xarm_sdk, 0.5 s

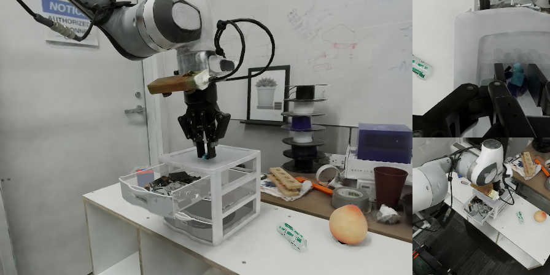R 663 -36 192, -1 -8 -100, -5 100 -8, 27. Camera 230 -414 339, 74 64 -19, 65 -76 -4
arm.set_servo_cartesian([663.3, -35.9, 192.0, -175.3, -0.5, -177.2])
arm.set_gripper_position(261)

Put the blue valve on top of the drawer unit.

arm.set_servo_cartesian([664.0, -35.7, 191.7, -176.2, -0.1, -176.6])
arm.set_gripper_position(456)
